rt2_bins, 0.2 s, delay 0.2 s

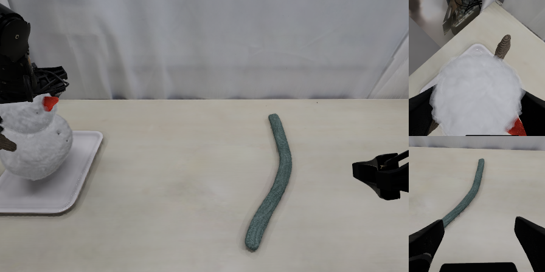R 250 -287 226, 72 12 -68, 16 -99 0, 93. L 437 347 187, 37 36 -86, 70 -72 0, 93. Camera 5 -3 494, 75 -3 -66, -1 -100 3

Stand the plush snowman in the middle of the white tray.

0 128 128 128 128 128 128 20 128 128 122 128 128 127 118
